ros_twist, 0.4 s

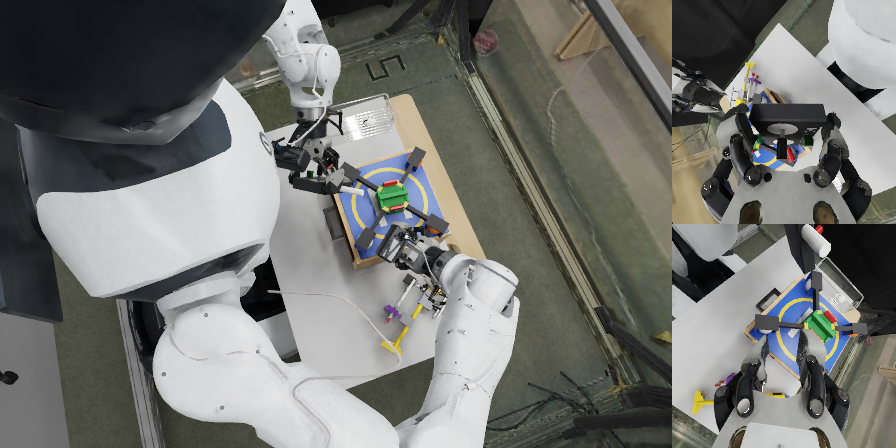R 324 -111 258, -37 72 -59, 76 60 26, 39. L 195 41 300, -24 -70 -67, -72 59 -36, 94. Camera 145 -257 1072, 8 25 -96, 95 -32 0

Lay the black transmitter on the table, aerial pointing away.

right_twist: {linear: {x: 0.010, y: -0.045, z: -0.042}, angular: {x: -0.24, y: 0.14, z: -0.39}}
right_gripper: {position: 0.040}
left_twist: {linear: {x: -0.041, y: 0.099, z: -0.067}, angular: {x: 0.35, y: 0.15, z: 0.26}}
left_gripper: {position: 0.053}
